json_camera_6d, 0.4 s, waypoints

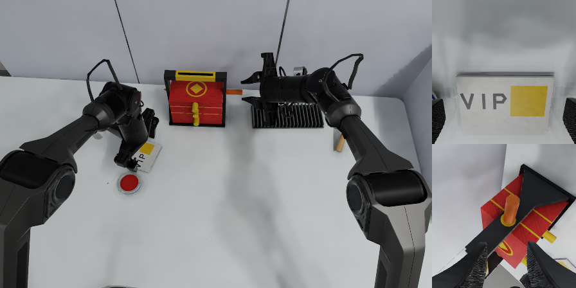R 76 -131 856, -62 -10 78, 7 98 18, 33. L -194 18 913, 0 50 86, 34 -81 47, 99. Camera 827, 0 -50 -87
{"right": {"position": [0.076, -0.131, 0.856], "rotation": [0.784, -0.164, 0.599, 0.067, 0.981, 0.181], "gripper": 0.033}, "left": {"position": [-0.194, 0.018, 0.913], "rotation": [-0.939, -0.297, 0.174, 0.345, -0.811, 0.473], "gripper": 0.099}}

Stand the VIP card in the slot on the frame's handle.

{"right": {"position": [0.077, -0.124, 0.795], "rotation": [0.737, -0.393, 0.550, 0.241, 0.913, 0.330], "gripper": 0.034}, "left": {"position": [-0.194, 0.026, 0.927], "rotation": [-0.938, -0.299, 0.174, 0.346, -0.817, 0.461], "gripper": 0.099}}
